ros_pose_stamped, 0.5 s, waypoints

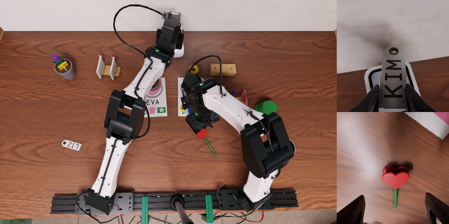R 268 -106 68, -20 -9 -98, 49 -87 -2, 61. L 652 -1 149, 85 -17 -50, -20 -98 0, 27. Camera 32 51 926, 33 -3 -94, -2 -100 3
right_pose: {position: {x: 0.2680, y: -0.1061, z: 0.0684}, orientation: {x: 0.961, y: 0.254, z: -0.107, w: 0.018}}
right_gripper: {position: 0.0612}
left_pose: {position: {x: 0.6516, y: -0.0009, z: 0.1488}, orientation: {x: 0.862, y: -0.087, z: 0.497, w: 0.048}}
left_gripper: {position: 0.0273}

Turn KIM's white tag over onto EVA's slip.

right_pose: {position: {x: 0.2604, y: -0.1131, z: 0.0586}, orientation: {x: 0.959, y: 0.255, z: -0.124, w: 0.030}}
right_gripper: {position: 0.0616}
left_pose: {position: {x: 0.6516, y: -0.0018, z: 0.1507}, orientation: {x: 0.861, y: -0.086, z: 0.499, w: 0.050}}
left_gripper: {position: 0.0000}
